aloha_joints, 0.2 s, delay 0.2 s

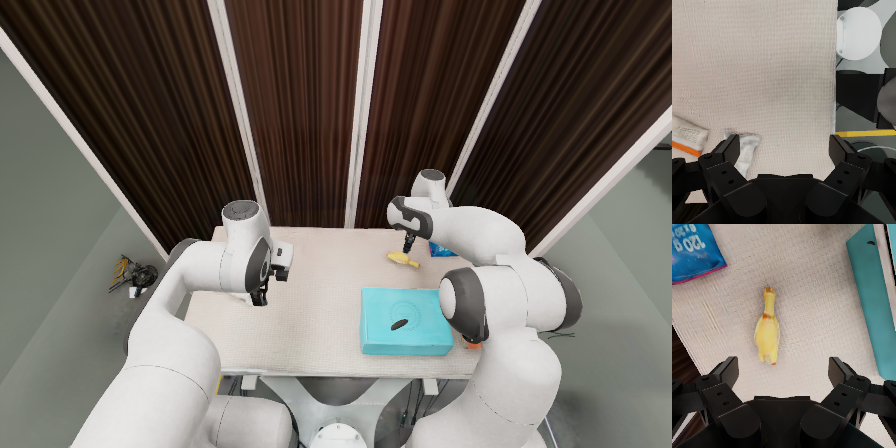R joints 4 20 0 -109 0 128 67, 622 -209 178, 0 0 -100, -95 31 0, 85. L joints 0 -42 -1 -154 -1 113 46, 329 243 304, 2 -1 -100, -100 1 -2, 85. Camera -61 52 1060, 65 1 -76, 6 -100 3
[0.006, -0.726, -0.011, -2.692, -0.018, 1.979, 0.796, 1.00, 0.069, 0.343, 0.003, -1.896, -0.005, 2.239, 1.168, 1.00]

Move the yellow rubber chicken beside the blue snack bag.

[0.006, -0.726, -0.011, -2.692, -0.018, 1.979, 0.796, 1.00, 0.076, 0.511, 0.004, -1.771, -0.006, 2.283, 1.225, 1.00]
